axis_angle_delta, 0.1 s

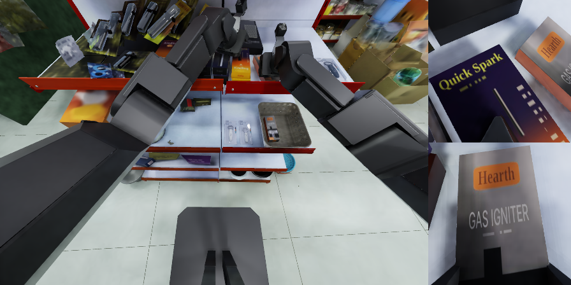R 721 -173 338, 71 4 -71, 5 -100 0, 53. L 763 -61 378, 49 -50 -71, -61 -78 12, 0. Base. Camera 216 26 656, 50 1 -87, 1 -100 -1

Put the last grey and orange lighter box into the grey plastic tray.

right position: -0.1 -0.1 1.1; rotation: 0.10 0.84 -0.53 1.1; gripper: 1.2
left position: 0.0 0.0 0.0; rotation: -0.76 0.55 -0.35 0.1
base: 0.0 0.0 0.0
